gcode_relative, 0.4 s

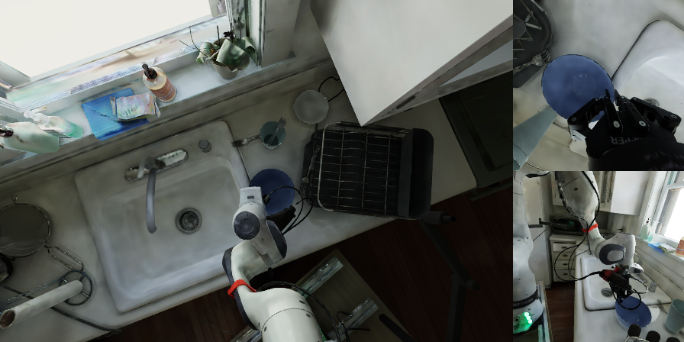R 424 -191 60, 3 -15 -99, -18 97 -15, 16. Camera 438 -192 1151, 9 -8 -99, -64 -77 0

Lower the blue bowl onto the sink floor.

G91 G1 X0.2 Y0.3 Z0.1 A-0.4 B0.2 C0.0 S0.0
